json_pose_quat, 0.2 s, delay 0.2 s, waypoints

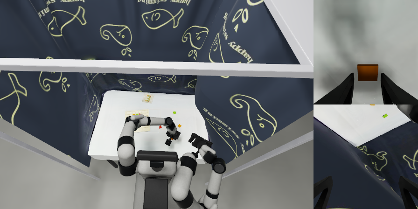R 195 -261 319, 75 -2 -66, 33 88 35, 89. L 311 -119 12, 1 -1 -100, 46 89 -1, 36. Camera -189 -9 1337, 53 2 -85, 3 -100 -1
{"right": {"position": [0.195, -0.261, 0.319], "rotation": [0.404, 0.228, 0.881, 0.092], "gripper": 0.089}, "left": {"position": [0.311, -0.119, 0.012], "rotation": [0.004, 0.237, 0.971, -0.004], "gripper": 0.036}}

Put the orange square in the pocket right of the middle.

{"left": {"rotation": [0.006, 0.233, 0.973, -0.003], "gripper": 0.018}}
